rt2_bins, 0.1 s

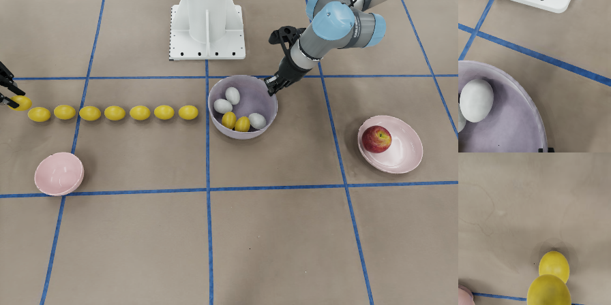R 348 -530 104, 17 51 -84, -99 7 -16, 42. L 313 193 69, -11 -26 -96, -40 89 -19, 6. Camera 851 -3 802, -42 6 -91, 5 100 5

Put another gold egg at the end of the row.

0 128 127 118 128 128 128 250 128 128 128 128 128 128 255
